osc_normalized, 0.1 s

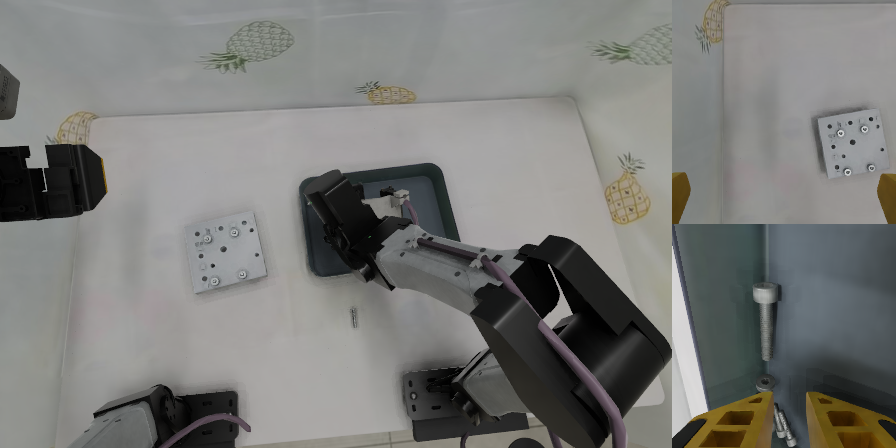R 332 -56 28, 63 6 -77, -77 -10 -63, 15. L 271 274 315, 45 0 -89, 0 -100 0, 94. Camera 77 2 702, 30 -7 -95, -9 -99 4

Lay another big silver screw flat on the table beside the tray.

[0.000, 0.000, 0.000, 0.001, 0.004, 0.004, 0.68, 0.000, 0.000, 0.000, 0.000, 0.000, 0.000, -1.00]
